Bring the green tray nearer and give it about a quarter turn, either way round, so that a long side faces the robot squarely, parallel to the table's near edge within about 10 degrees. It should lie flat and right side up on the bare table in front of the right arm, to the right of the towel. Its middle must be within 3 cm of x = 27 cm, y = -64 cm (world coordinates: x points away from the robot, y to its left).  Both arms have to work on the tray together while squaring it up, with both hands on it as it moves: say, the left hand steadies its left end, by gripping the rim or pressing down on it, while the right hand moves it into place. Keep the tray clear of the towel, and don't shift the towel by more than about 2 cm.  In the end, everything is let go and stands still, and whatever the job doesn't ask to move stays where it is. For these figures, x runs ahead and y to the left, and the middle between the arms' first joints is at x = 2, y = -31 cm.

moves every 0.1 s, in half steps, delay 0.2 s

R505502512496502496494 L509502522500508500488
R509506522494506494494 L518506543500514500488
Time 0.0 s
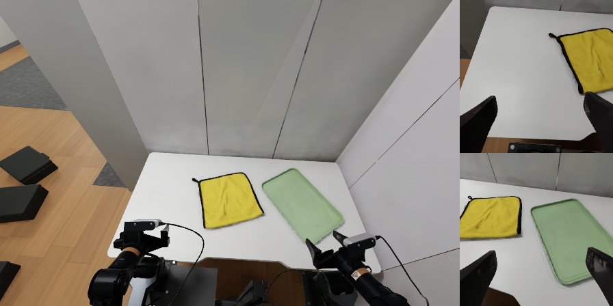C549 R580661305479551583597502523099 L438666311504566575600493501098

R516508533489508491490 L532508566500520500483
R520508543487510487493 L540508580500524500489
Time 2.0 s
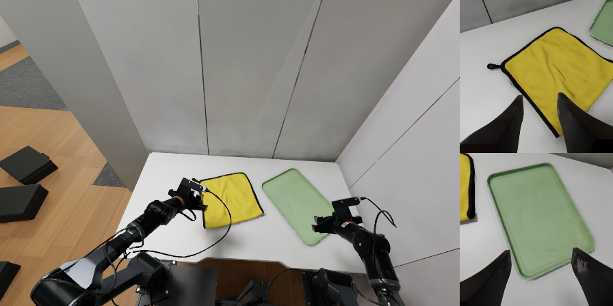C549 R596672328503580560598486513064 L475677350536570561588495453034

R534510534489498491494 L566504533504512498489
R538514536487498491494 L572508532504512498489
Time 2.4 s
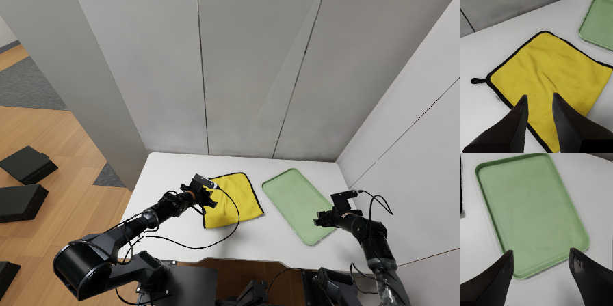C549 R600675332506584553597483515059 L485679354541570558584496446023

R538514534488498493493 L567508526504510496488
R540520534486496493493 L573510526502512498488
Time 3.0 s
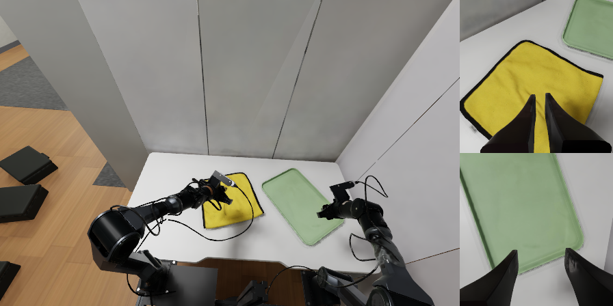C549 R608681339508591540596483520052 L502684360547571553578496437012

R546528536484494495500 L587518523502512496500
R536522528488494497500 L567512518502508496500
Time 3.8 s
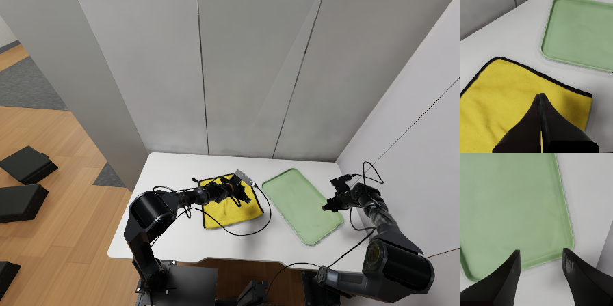C549 R618690348508596527595484528046 L524692365552571547569497428000

R539540524482490501500 L585524518502508496500
R531532516486492501500 L567518512502506498500
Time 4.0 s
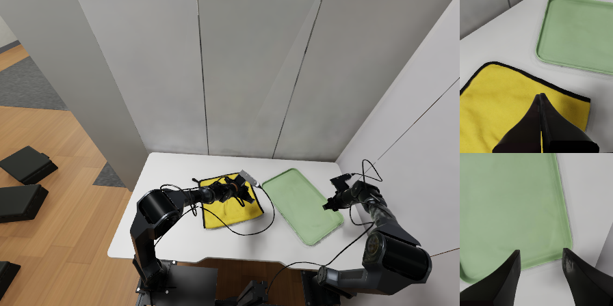C549 R621693350508597523594485530046 L530694366553571546567497426000

R531532514484492501500 L567520512502506498500
R531536516484490501500 L571524512502506498500
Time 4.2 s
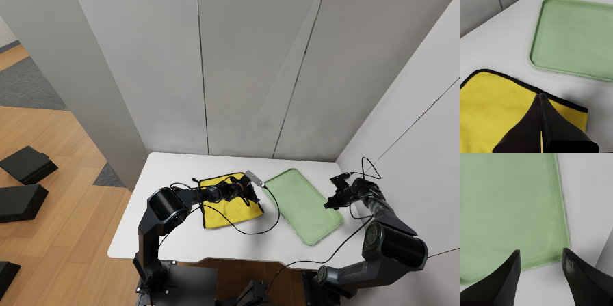C549 R623696351507598519594487533046 L536696367555571545566497425000

R537542520482490501500 L581532514500508500500
R529534515484492501500 L563526509500506500500
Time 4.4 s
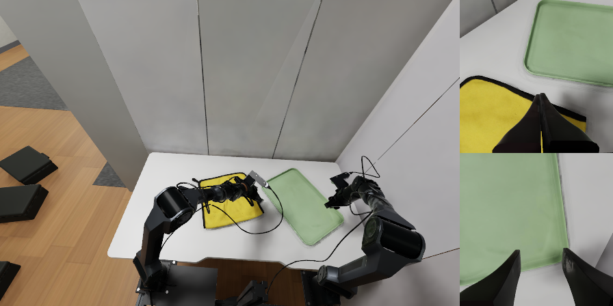C549 R626699353506599516593489535046 L542698369556570544564497423000

R529536515484492503500 L561530509500506500500
R529538516484490503500 L565534513500506500500
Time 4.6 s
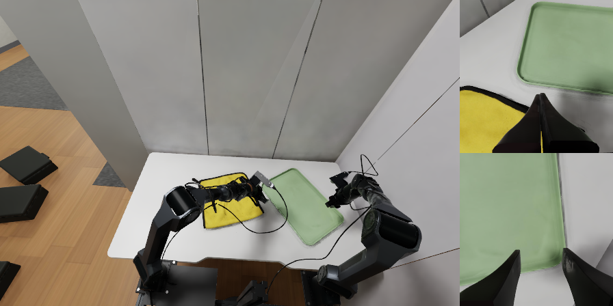C549 R628702355505599513592490538046 L547701370557570543562498422000

R533546518482488503500 L575538516498506500500
R527536511486490503500 L559530509
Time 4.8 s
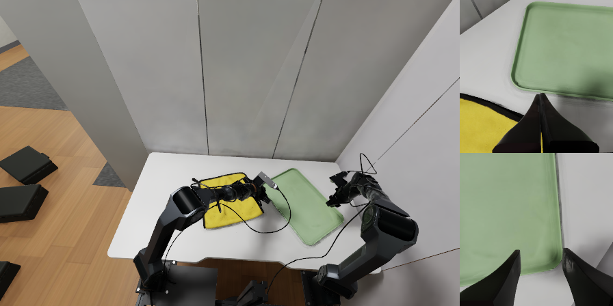C549 R630705357504599509591492540046 L552704371557570542561498421000

R524534509486490503500 L551528509500504502500
R520530509488492503500 L547524510
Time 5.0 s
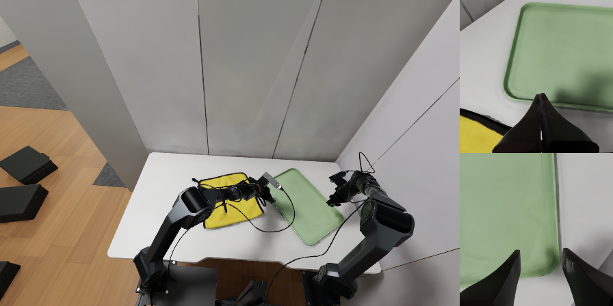C549 R631707358503600506590494542046 L556706372557571541560498420000

R520530509488492503500 L545524512500502500500
R518526507490492503500 L539522510
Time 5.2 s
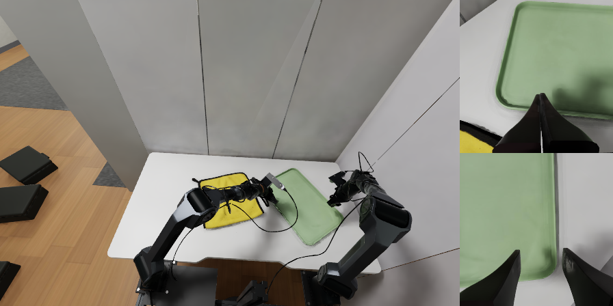C549 R633709359503600504590496544046 L559708373558571541560498420000

R514520503492494502500 L530518506
R512516501492494502500 L524514505498502500500
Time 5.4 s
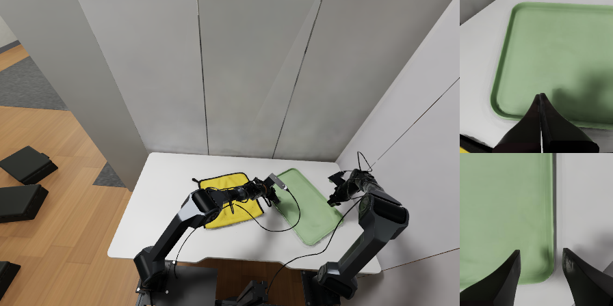C549 R634712360502600502589498546046 L563711374558571541559499419000

R510516499492496502500 L520510505
R510514499494496500500 L518510505
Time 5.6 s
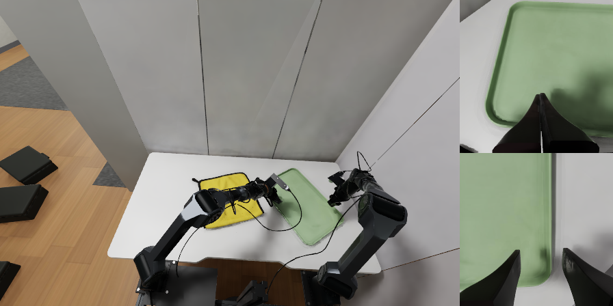C549 R634713361501600501588499547046 L564712375558571541559498419000

R510514499494496500500 L518508505
R512514501494496500500 L518510505
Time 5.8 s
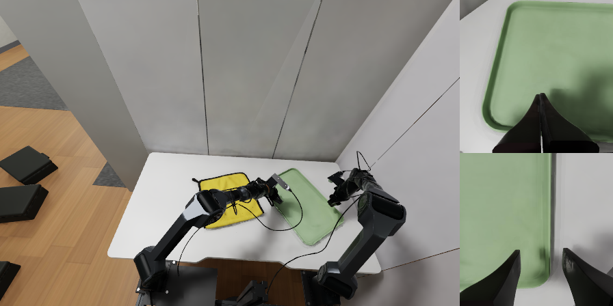C549 R634714361501600500588499548046 L565713375558571540558499419000

R512514501494496502500 L518510505
R508512498494496502500 L514506501
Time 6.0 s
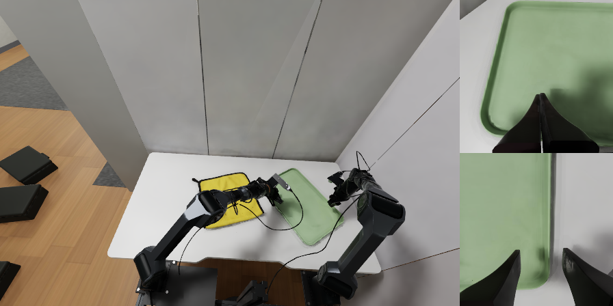C549 R635714362501600499588499548046 L566713376558571540558499419000

R506508496 L510502499
R506506496 L506500498
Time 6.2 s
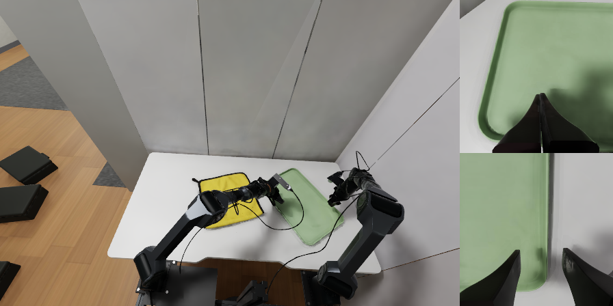C549 R635715362501600498587500549046 L567714376558571540558499419000

R506504496 L506498498
R504504496 L506500498
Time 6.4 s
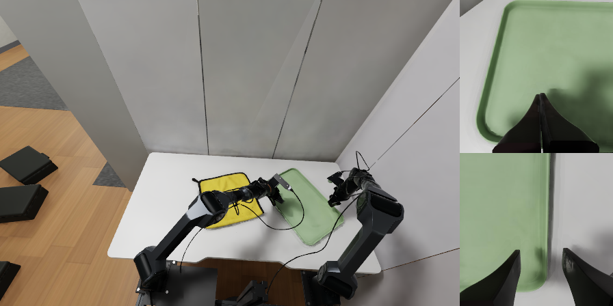C549 R635715362500600498587500549046 L568714376558571540558499419000

R504504494 L506500498
R504504496 L504500498
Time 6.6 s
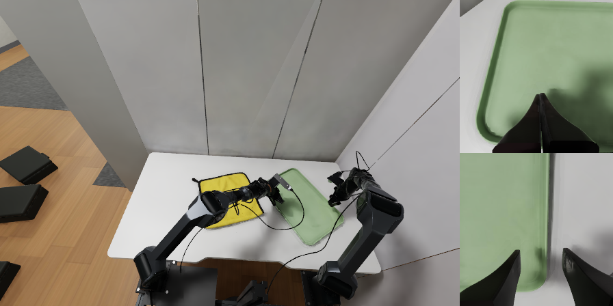C549 R636716362500600498587501549046 L568714376558571540558499419000

R504502498
hold
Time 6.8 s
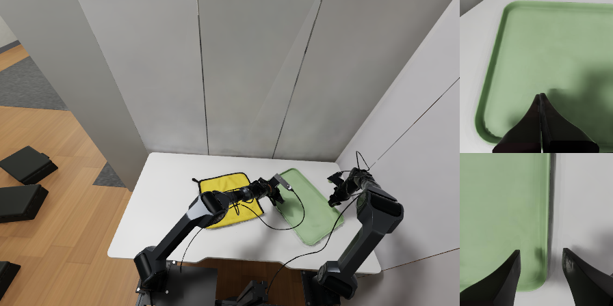C549 R636716361500600497587501550046 L568714376558571540558498419000

hold
hold
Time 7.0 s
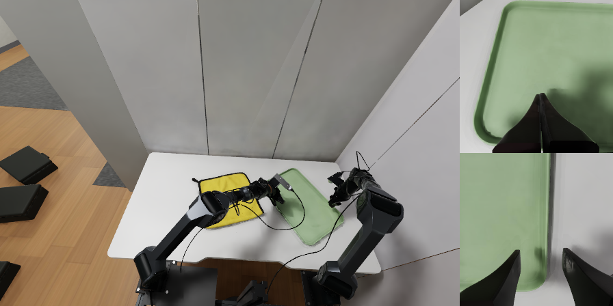C549 R636716361500600497587502550046 L568714376558571540558498419000

hold
R504514502 L510516501500500500506
R510528501 L518528503
R510526503 L518528501
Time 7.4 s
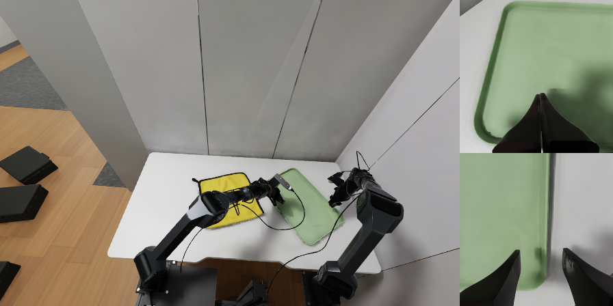C549 R636716361500600497587502550046 L569715376558571540558498419000

R508526504 L508530498
R504522508 L502526500
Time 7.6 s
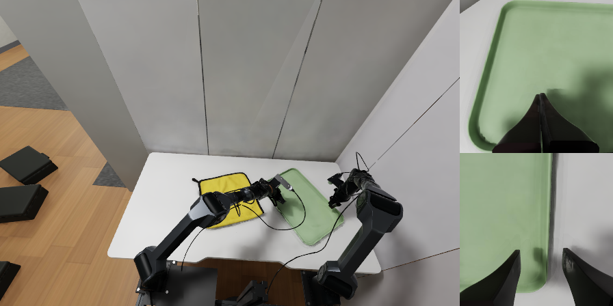C549 R636719360499600494587504550046 L570718376558571540558498419000

R504522508 L500524502
R502520504 L502520504
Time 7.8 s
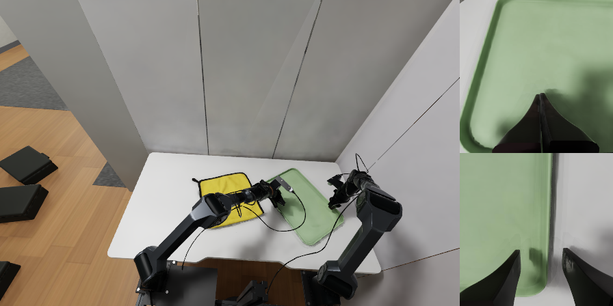C549 R637721361499600495587503550046 L570721376557572539558498419000

R500518502 L504510504
R500518500 L504506504
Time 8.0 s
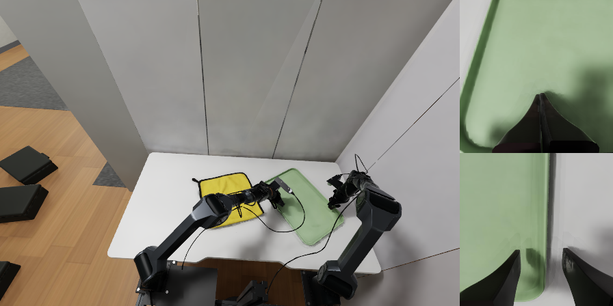C549 R637722361499600496587503550046 L570723375557573539558498419000

R498520498 L504510504
R498520498500502500500 L502516504
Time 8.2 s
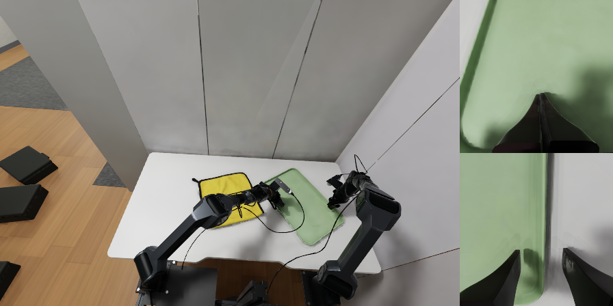C549 R637723362500600496587502550046 L570723376557572539559498419000

R498518498 L502518502
R498514498500502500495 L498518500
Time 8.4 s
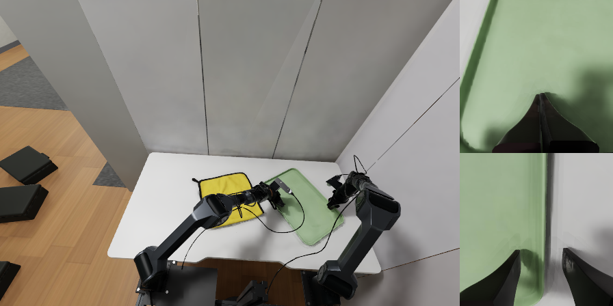C549 R637724361499600496587503550046 L571723376558571540558498419000

R498510498502502498495 L496518500
R498506498502502498491 L496518498
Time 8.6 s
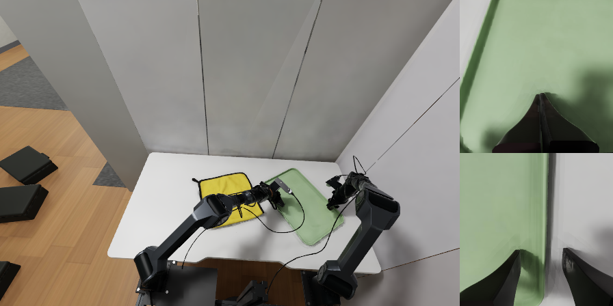C549 R637725361499600495587503550044 L571723376558571540558498419000

R498506498502502498491 L496518498
R498504500502502500491 L496518498
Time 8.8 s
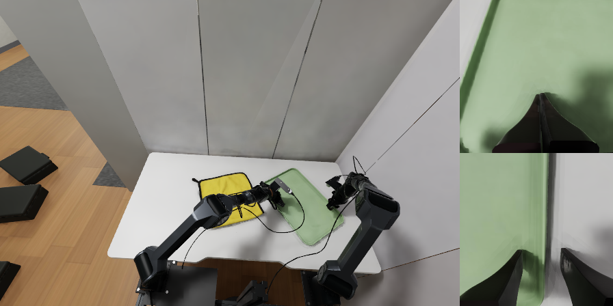C549 R637725361500600496587502550039 L571723376559570540558498419000

R498504500502502500491 L496518498
R498502500502500500491 L494516498
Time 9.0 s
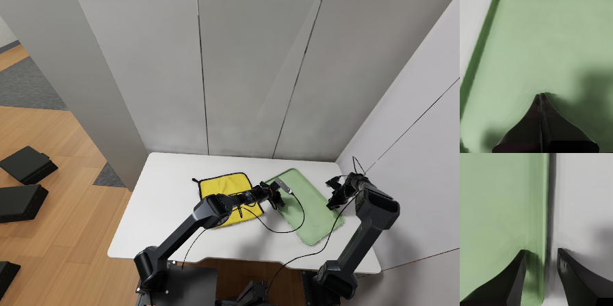C549 R637725361500600496587502550031 L571723377559570540558498419000

R498502500500500500491 L494516498
R498502500500500500491 L494516498
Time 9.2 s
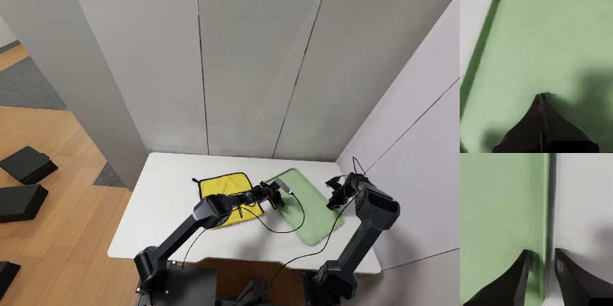C549 R637725361500600496587502550026 L572723377559570541558498419000

R500502502500500500491 L494514498
R500502502500500500491 L494514498
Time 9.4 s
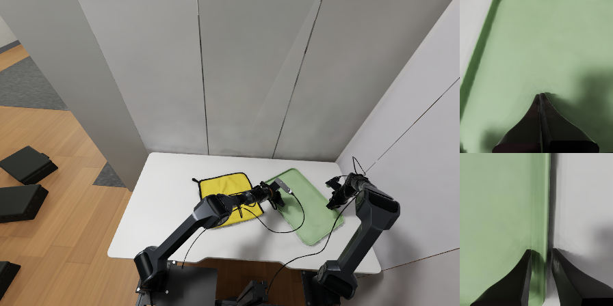C549 R637725361500600496587502550019 L572723377559570541558498419000

R500502500500500500492 L494514496
R498502500500500500494 L494512498
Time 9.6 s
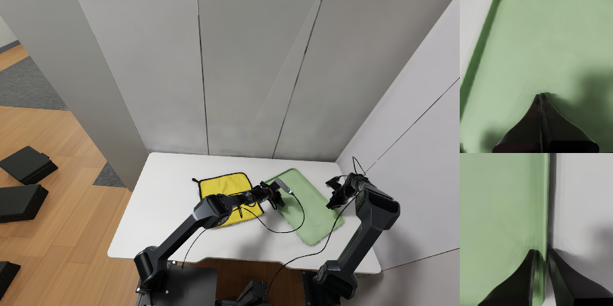C549 R637725361500600496587502550013 L572723377559570541558498419000

R500502500500500500495 L494512498
R500502500500500500495 L494512498
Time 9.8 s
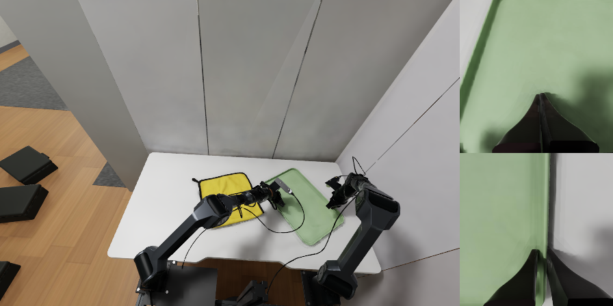C549 R637725361500600496587502550011 L572723377559570541558498419000

R500502500500500500495 L494512496
R500502500500500500506 L494512496
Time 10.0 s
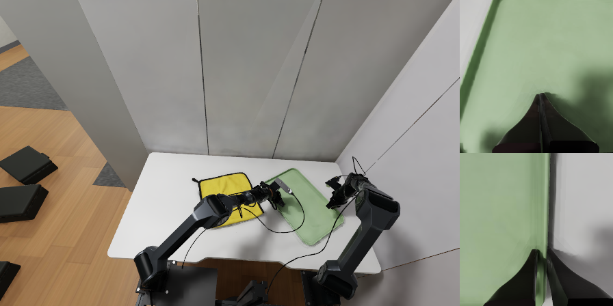C549 R637725361500600496587502550011 L572723377559570541558498419000

L494512498
L494512498
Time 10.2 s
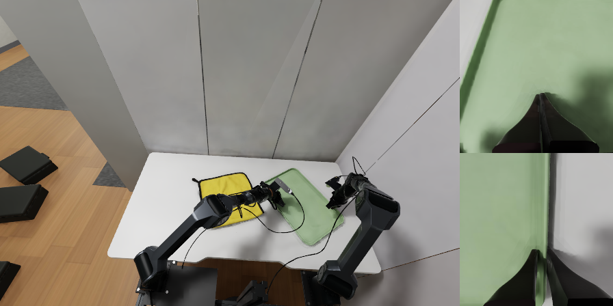C549 R637725361500600496587502550011 L572723377559570541558498419000

L494512496
L494512496
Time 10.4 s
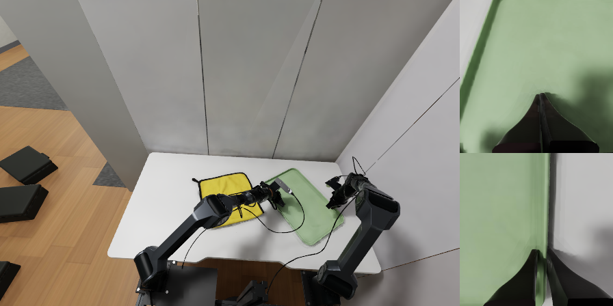C549 R637725361500600496587502550011 L572723377559570541558498419000

L494512498
L494512498
L494512498
R506498502500496500490 L497510488498504504490
R510494503500492500490 L501508480498504504500
R520492507500484500490 L504506466498506504500
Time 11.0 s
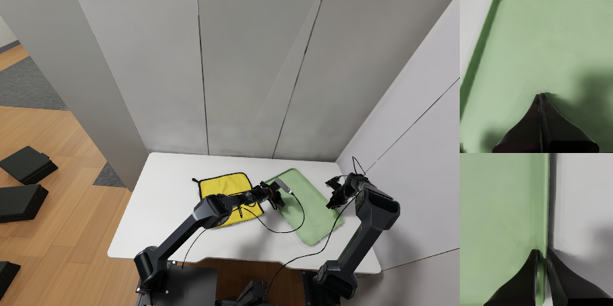C549 R637725361500600496587502550011 L572723377559570541557499418000

R529490513500478500490 L509502449496508502500
R535490514500470500490 L515502435496510502500
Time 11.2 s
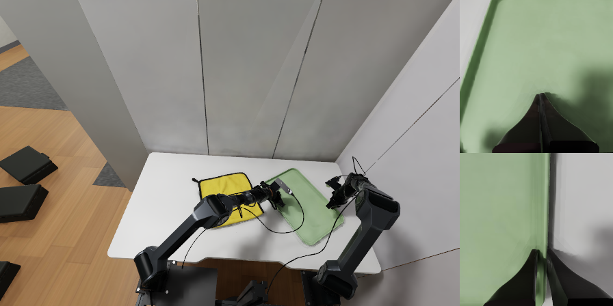C549 R638725361499600496586503551011 L572723376560569540557499418000

R539490516500466498490 L518502427496512504500
R537490516502464498490 L520502425496512504500
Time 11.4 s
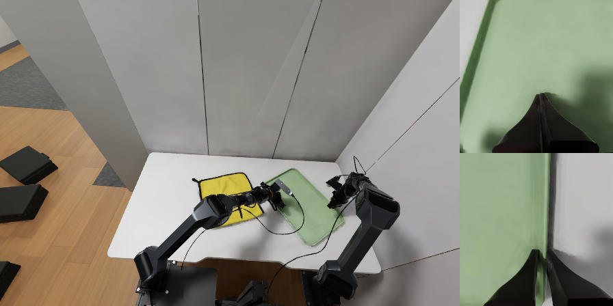C549 R639725362499600496584503554011 L572723373561569539555499417000

R533490516502462498490 L518500425496512502500
R527490517502462498490 L516500425496512502500
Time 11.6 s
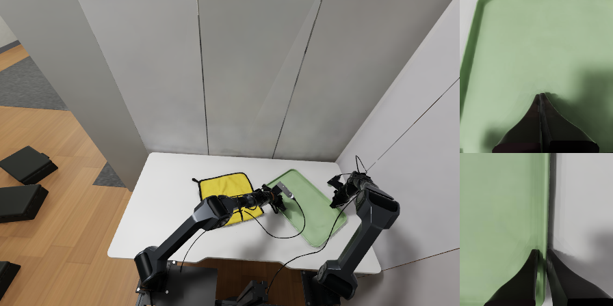C549 R641725363499600495581504559011 L574723369561569538553499415000

R523490519502462498490 L514500425496512502500
R519490519502460498490 L514502425496512502500
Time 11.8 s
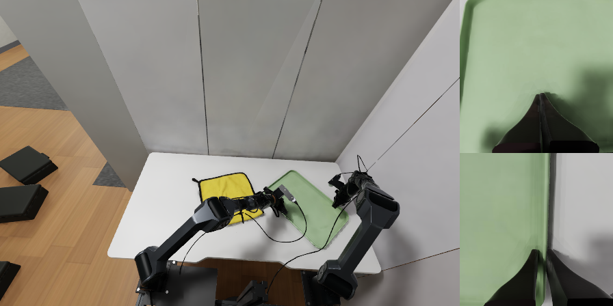C549 R643725364499600496576504565010 L575723365562570536551499414000

R515490517502460498490 L512502423496512502500
R511490515502460498490 L510500423498510502500
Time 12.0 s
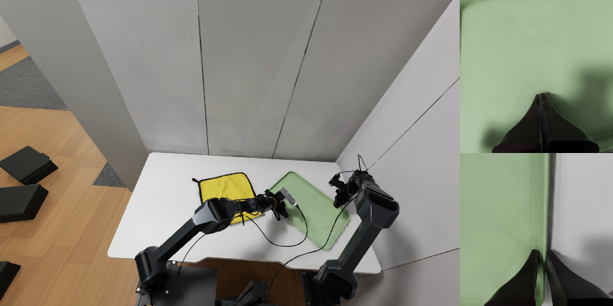C549 R644725365499600496570504571010 L576723359564570534547499412000

R505490516502460498490 L508500423498510502500
R499490514502460498490 L504502424496510502500
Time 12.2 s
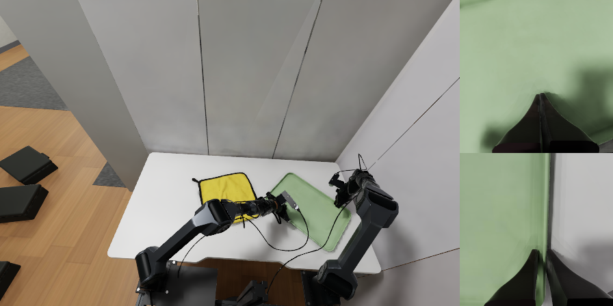C549 R644725366499600496566504575010 L577723356564569532546499411000

R495490514502460498490 L502502426498512502500
R489492515502458498490 L500502426498512502500
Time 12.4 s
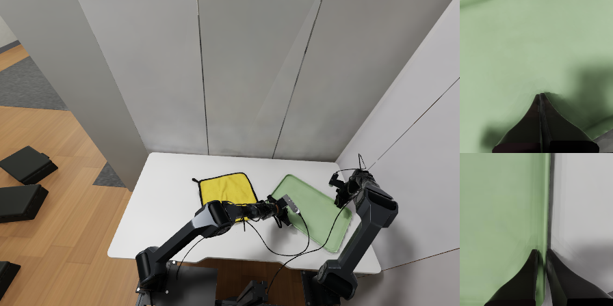C549 R645725366499600496561504579010 L577723351565569531544499410000

R483492515502458498490 L498502426498512502500
R477492513502456498490 L496502426496512502500
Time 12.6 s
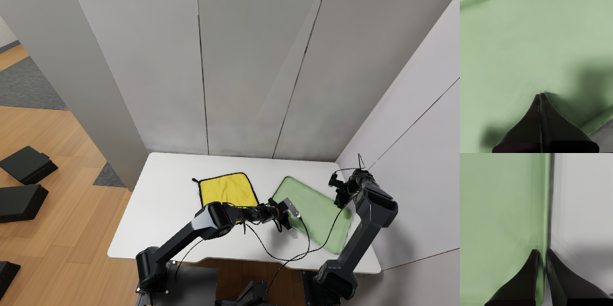C549 R644725366499600496556504583010 L577723347566569529541499409000

R471492512502456498490 L494502426496512504500
R466494510502458498490 L490504426496512504500
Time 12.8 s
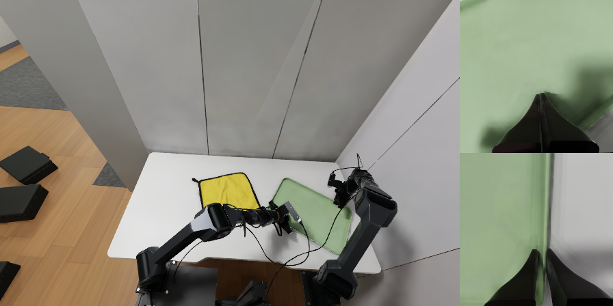C549 R642725367499600497548503588010 L577723341567569527538499408000

R462494508500458498490 L488504427498512504500
R500500500500500500490 L500500500500500500500
